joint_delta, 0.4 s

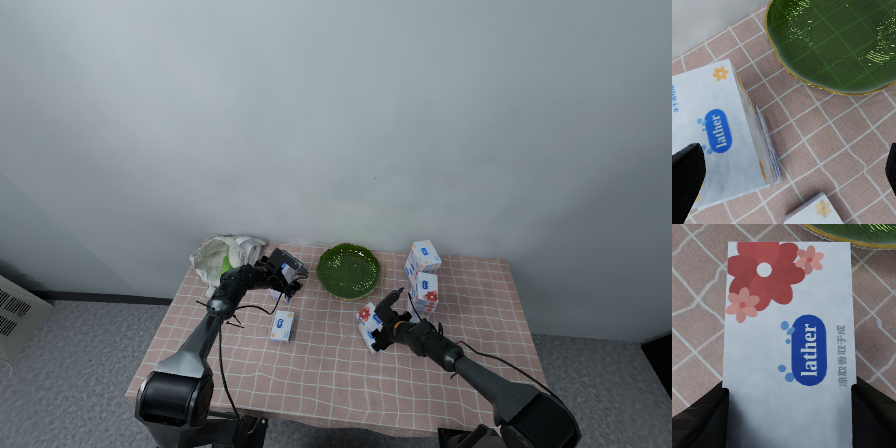R joints 35 85 -44 0 22 -11, 278 -93 106, 38 29 -88, 70 -71 7, 54. L joints -2 87 -63 -30 40 50, 380 205 204, 52 -30 -80, -57 -82 -6, 99. Camera -43 29 962, 65 4 -76, 7 -100 1

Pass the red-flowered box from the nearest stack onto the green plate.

R429515392666593161459 L431509429465585644501
